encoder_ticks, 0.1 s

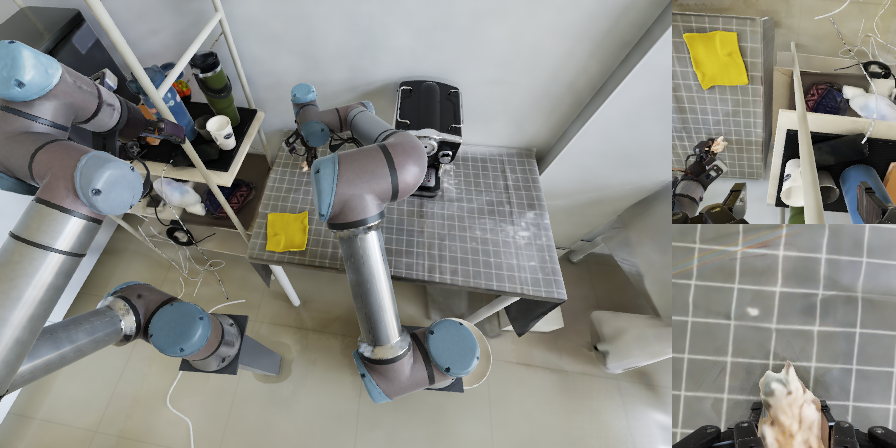R joints 111 -43 69 -115 -90 -69, 664 84 32, -1 0 -100, -100 0 1, 46. L joints 72 -127 112 -103 -81 -15, 377 361 434, 49 -1 -87, 1 100 0, 88. Camera -107 -86 930, 49 6 -87, 7 -100 -4
3308,1553,2835,739,1018,1267,46,2863,609,3323,872,1121,1877,88

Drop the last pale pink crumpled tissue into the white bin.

3308,1521,2807,795,1018,1266,7,2863,609,3323,872,1121,1877,88
